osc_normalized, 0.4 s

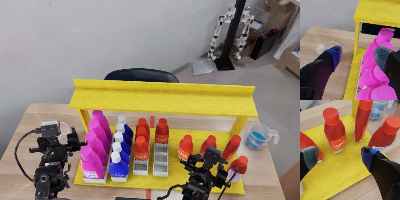R 293 -213 198, 78 -40 -49, -45 -89 0, 60. L 322 280 312, 93 18 -31, 19 -98 1, 47. Camera -79 -25 940, 65 4 -76, 5 -100 0

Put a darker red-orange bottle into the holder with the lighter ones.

[-0.046, -0.234, 0.011, 0.002, -0.001, -0.175, -0.34, 0.000, 0.000, 0.000, 0.000, 0.000, 0.000, -0.05]
